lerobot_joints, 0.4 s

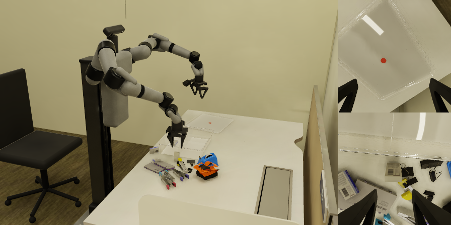R joints -61 45 -81 -102 -1 41 -54, 415 -145 93, 0 1 -100, 99 12 0, 44. L joints -18 97 -19 -110 -16 -41 -64, 362 413 196, 0 0 -100, -71 70 0, 89. Camera 943 -1638 850, -34 88 -34, 93 36 0
{"right_j1.pos": -60.6, "right_j2.pos": 45.1, "right_j3.pos": -80.5, "right_j4.pos": -101.8, "right_j5.pos": -0.8, "right_j6.pos": 40.8, "right_j7.pos": -53.9, "right_grip.pos": 49, "left_j1.pos": -18.3, "left_j2.pos": 97.1, "left_j3.pos": -18.6, "left_j4.pos": -109.6, "left_j5.pos": -16.3, "left_j6.pos": -41.0, "left_j7.pos": -64.5, "left_grip.pos": 99}

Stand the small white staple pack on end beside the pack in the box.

{"right_j1.pos": -56.2, "right_j2.pos": 42.1, "right_j3.pos": -80.6, "right_j4.pos": -97.9, "right_j5.pos": -2.7, "right_j6.pos": 39.9, "right_j7.pos": -51.1, "right_grip.pos": 50, "left_j1.pos": -18.3, "left_j2.pos": 97.1, "left_j3.pos": -18.6, "left_j4.pos": -109.6, "left_j5.pos": -16.3, "left_j6.pos": -41.0, "left_j7.pos": -64.5, "left_grip.pos": 99}
